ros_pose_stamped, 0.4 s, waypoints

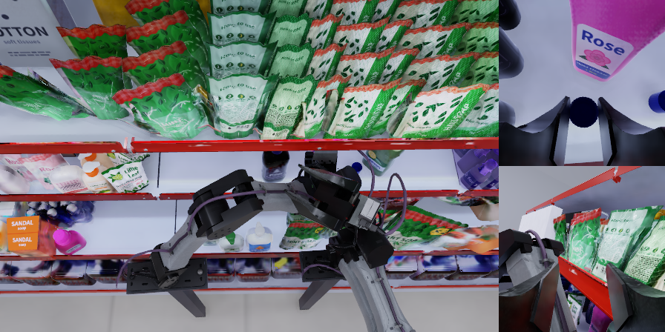R 91 -91 386, 21 66 72, 80 -54 26, 53. L 273 -199 67, 90 -13 -42, -11 -99 7, 30. Camera -232 28 1178, 42 -3 -91, -7 -100 0
right_pose: {position: {x: 0.0908, y: -0.0905, z: 0.3861}, orientation: {x: -0.254, y: -0.276, z: -0.840, w: 0.393}}
right_gripper: {position: 0.0527}
left_pose: {position: {x: 0.2732, y: -0.1991, z: 0.0667}, orientation: {x: 0.842, y: -0.028, z: 0.535, w: 0.060}}
left_gripper: {position: 0.0299}

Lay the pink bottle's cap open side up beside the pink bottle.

right_pose: {position: {x: 0.0877, y: -0.0877, z: 0.3832}, orientation: {x: -0.256, y: -0.286, z: -0.834, w: 0.397}}
right_gripper: {position: 0.0524}
left_pose: {position: {x: 0.2870, y: -0.1951, z: 0.0439}, orientation: {x: 0.848, y: -0.039, z: 0.528, w: 0.035}}
left_gripper: {position: 0.0000}
